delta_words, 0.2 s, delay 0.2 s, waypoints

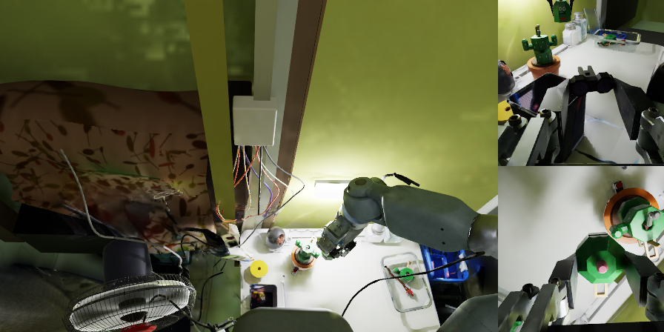R 239 1140 365, -10 99 -9, -65 0 76, 39. L 25 1150 174, 84 18 50, 51 0 -86, 38. Camera 1300, 0 87 49, 100 0 0

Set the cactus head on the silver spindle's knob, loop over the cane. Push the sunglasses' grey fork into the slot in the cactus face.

R left 45 up 15 away 15 ccw 11 close 39 L right 40 up 10 away 50 tipaway 1 ccw 3 tipright 1 close 38
